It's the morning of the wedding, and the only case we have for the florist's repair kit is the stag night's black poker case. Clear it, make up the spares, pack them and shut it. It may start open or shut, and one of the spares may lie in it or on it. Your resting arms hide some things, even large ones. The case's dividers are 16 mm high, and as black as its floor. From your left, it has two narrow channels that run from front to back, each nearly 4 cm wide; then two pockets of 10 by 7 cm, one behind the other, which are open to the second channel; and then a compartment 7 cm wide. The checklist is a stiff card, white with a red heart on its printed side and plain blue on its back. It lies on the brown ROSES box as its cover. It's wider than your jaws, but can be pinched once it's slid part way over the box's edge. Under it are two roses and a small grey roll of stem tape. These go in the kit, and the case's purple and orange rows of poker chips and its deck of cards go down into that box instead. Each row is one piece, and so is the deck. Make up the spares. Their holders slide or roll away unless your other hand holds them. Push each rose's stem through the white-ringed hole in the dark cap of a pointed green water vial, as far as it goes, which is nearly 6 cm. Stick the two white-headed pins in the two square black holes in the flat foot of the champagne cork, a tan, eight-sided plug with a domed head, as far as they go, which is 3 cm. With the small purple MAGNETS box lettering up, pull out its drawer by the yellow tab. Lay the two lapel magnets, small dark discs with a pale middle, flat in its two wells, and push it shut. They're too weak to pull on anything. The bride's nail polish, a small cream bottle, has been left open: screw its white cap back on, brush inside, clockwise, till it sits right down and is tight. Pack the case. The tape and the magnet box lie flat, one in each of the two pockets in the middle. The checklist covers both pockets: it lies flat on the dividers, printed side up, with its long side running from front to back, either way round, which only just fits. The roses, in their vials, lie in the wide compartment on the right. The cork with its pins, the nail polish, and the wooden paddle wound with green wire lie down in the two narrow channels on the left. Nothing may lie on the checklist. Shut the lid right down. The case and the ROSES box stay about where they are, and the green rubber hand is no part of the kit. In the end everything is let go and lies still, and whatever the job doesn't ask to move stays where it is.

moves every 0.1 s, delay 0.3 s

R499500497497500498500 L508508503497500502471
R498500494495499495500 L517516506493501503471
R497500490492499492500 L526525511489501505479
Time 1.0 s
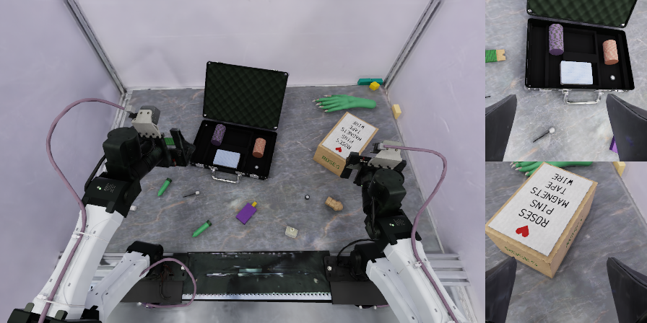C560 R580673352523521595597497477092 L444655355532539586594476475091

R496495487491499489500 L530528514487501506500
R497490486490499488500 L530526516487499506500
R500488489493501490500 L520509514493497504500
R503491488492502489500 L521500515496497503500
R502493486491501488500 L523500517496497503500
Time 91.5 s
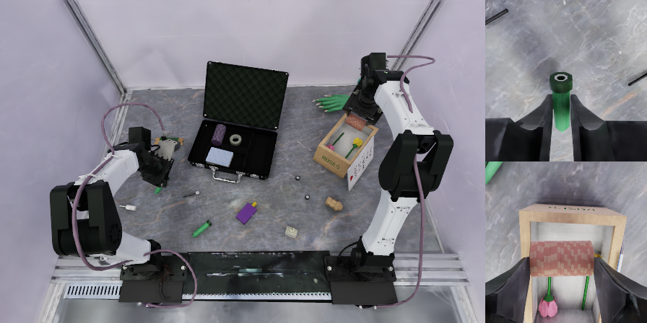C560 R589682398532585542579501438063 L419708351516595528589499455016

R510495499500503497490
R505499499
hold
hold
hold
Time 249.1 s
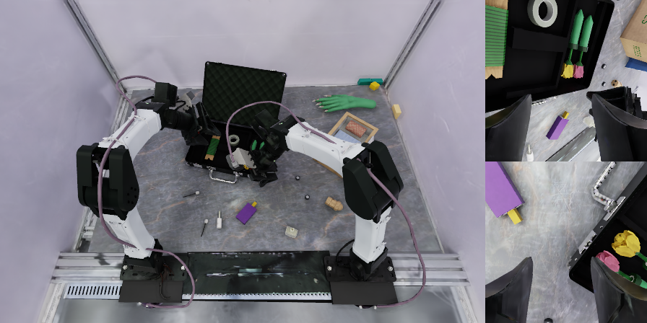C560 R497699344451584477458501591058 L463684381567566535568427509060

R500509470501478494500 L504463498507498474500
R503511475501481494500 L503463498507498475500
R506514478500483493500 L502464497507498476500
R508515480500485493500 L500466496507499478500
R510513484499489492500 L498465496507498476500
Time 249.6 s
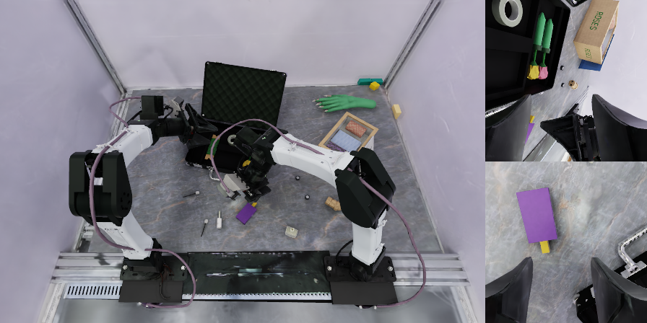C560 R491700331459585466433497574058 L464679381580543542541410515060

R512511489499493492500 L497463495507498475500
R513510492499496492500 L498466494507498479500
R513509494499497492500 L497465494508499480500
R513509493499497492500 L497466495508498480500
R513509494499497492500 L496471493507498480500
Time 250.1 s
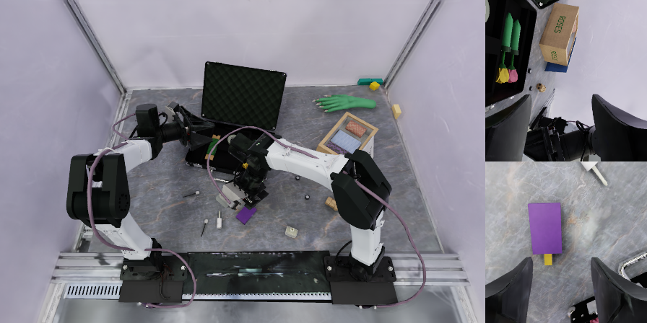C560 R489701328462585463426496567058 L463675380585522548515403519060

R511508494499497493500 L496477493505498482500
R509506495499498495500 L496480494505498483500
R505503497499499497500 L496482494505499488500
R502500499 L496485495505499492500
L496488496505499496500
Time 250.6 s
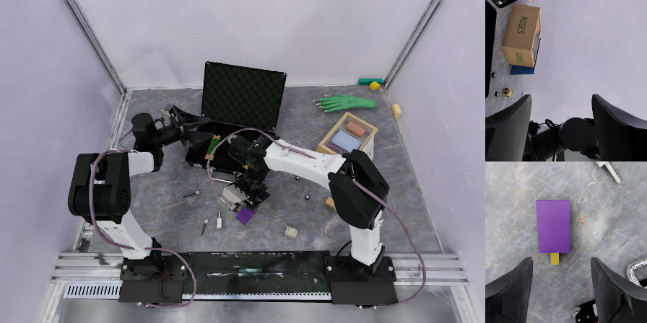C560 R492703327468587462424501565058 L463668380585503552493402517060

L496493496504499498500
R498499501 L497497496
R498499501 L497499496
R498499501 L497500497
R498499501 L498499498
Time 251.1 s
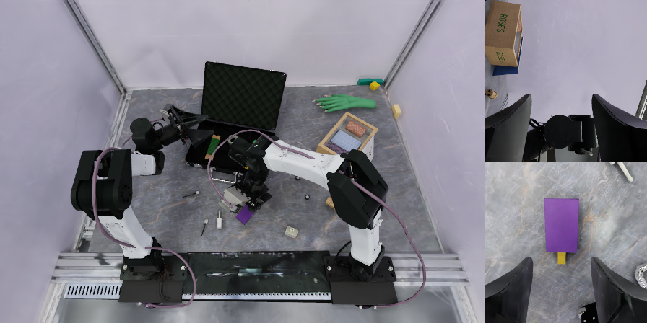C560 R493704326470587461424503565058 L463665380585495552486402513060

R498499501
R498499501
R498499501
R498499501
R498499501
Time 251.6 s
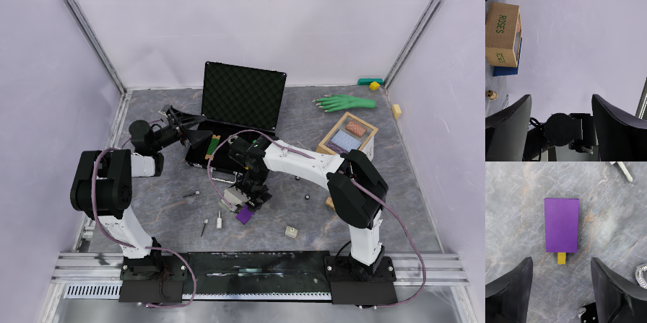C560 R493704326470587461424503565058 L462665379585494553486402512060

R498499501
R498499501
R498499501
R498499501
R498499501
R498499501
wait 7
R500501494
R499503490500500501500
R499509490
R502516490
R504517493
R504517495
R504516495
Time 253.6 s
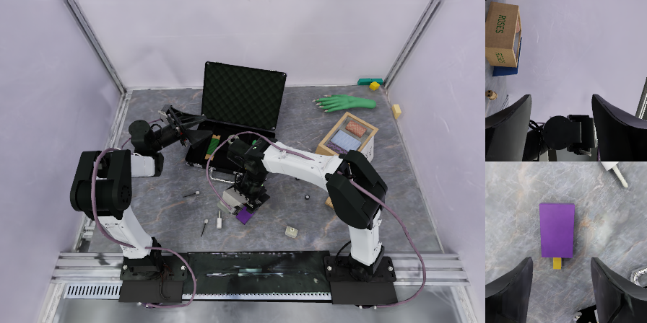C560 R492706325469587461423501564058 L462665379585494553486402512060

R504516495
R505517495
R505515494499501498500
R506515494498501497500
R506515494498501497500
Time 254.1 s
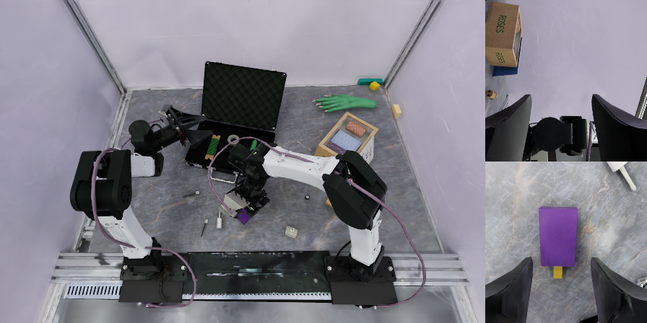C560 R491709325468587462423499564058 L462665379585494553486402512060

R506514494498501497500
R507512493498501497500
R507509493498501497500
R507507493498501497500
R507507493498501497500
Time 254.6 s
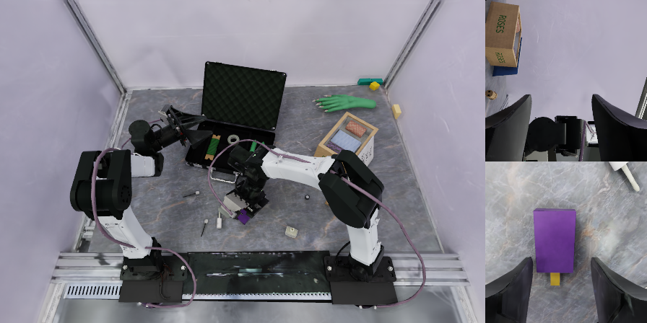C560 R491712325467587462423499564058 L462665379585494553486402512060

R507507493498501497500
R507506493498501497500
R504503496
R502501498
hold
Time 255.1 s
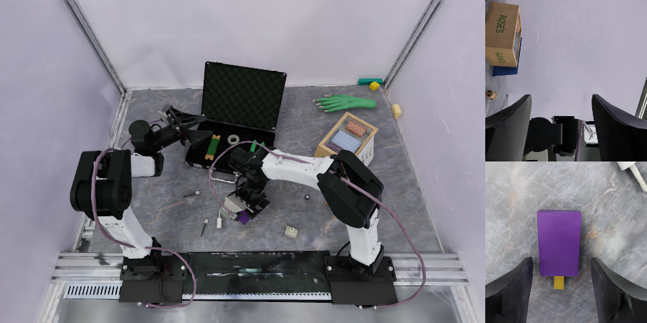C560 R492714324469587461424501564058 L462665379585494553486402512060

hold
R500500500500500500460
R500500500501500500460
R500500500501500500460
R501500500500500500463
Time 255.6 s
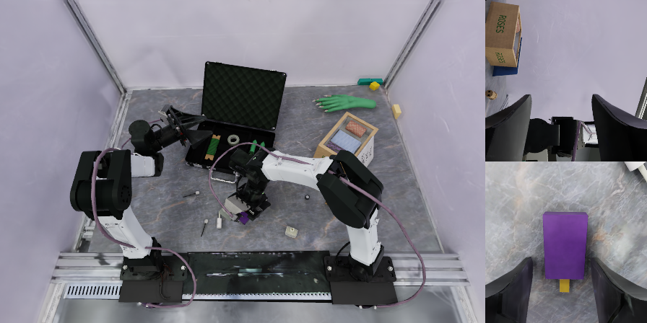C560 R493714324469587461424502565047 L462665379585494553486402512060

R501500500500500500463
R501500499500500500463
hold
hold
R502494499
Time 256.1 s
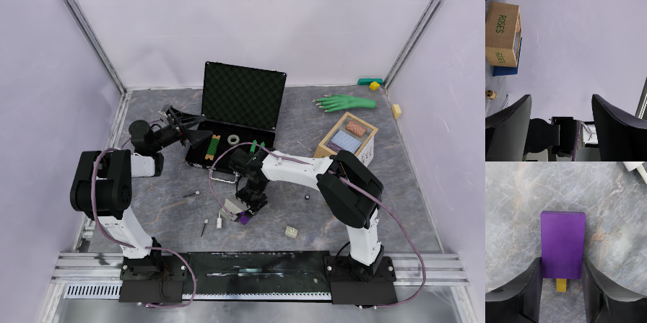C560 R493714324469587461424502565038 L462665379585494553486402512060

R502488500
R504476502503500502490
R505465505506501506490
R511459511512502511490
R514455517518503517490
R514458523522504520490
R512462530524505522490
R507465535526504524490
R506466536527503525490
R505464536529503525490 L508502495500503500500
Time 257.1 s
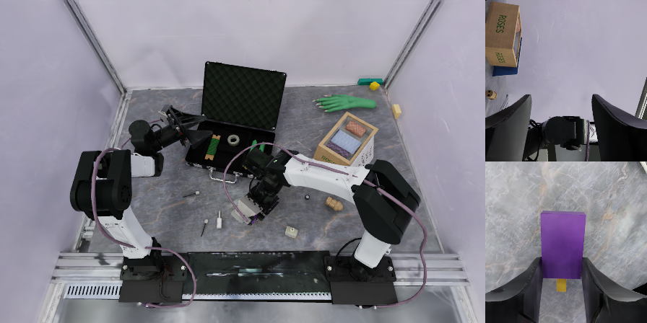C560 R501704323457586473428485567038 L462665379585494553486402512060

R504460537530503525490 L516503489500506500500
R501460536528502524490 L527506481500509500500
R499460535527502522490 L536507475501512500500
R498462532525501521490 L541506471502514500500
R498463528523500520490 L540505471503514500500
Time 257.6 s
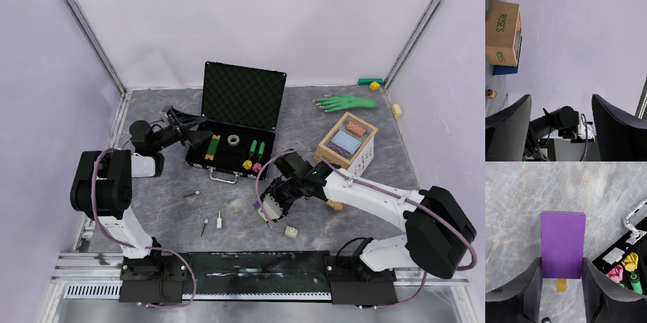C560 R508698329437578496439454565038 L464666377586495551486402514060

R499461527523500520490 L539506472503514500500
R499459527524500521490 L539507472502514500500
R496462523520499517490 L528507480502510500500
R496461523521499517490 L528510480501510500500
R496459523522499517490 L529513479501510500500
